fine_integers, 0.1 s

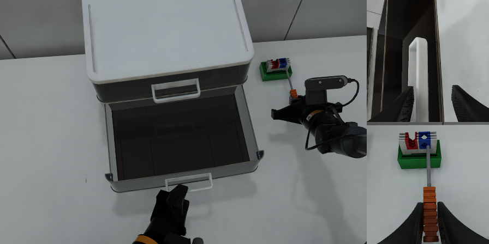R 411 -302 71, 72 1 -70, 1 -100 -1, 14. L 178 8 145, 77 -48 -42, -49 -2 -87, 39. Camera 5 23 950, 39 -4 -92, -9 -100 0
41051,-30186,7126,-28830,-165,-12207,1373,17831,762,14457,-14214,18929,-14136,3935

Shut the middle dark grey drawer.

41064,-29911,6997,-28837,-228,-12121,0,17729,460,14464,-14344,18968,-14171,3047
